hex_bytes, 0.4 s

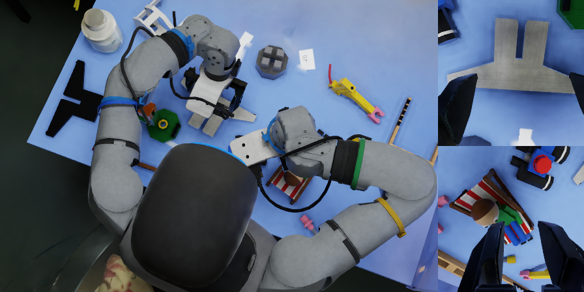R 111 871 187, 1 100 1, -31 -1 95, 29. L -15 943 303, -11 96 -24, -91 0 42, 79. Camera 1008, 0 98 22, 100 0 0

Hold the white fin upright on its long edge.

800800800800800800A2281A7FF8067B781088F045
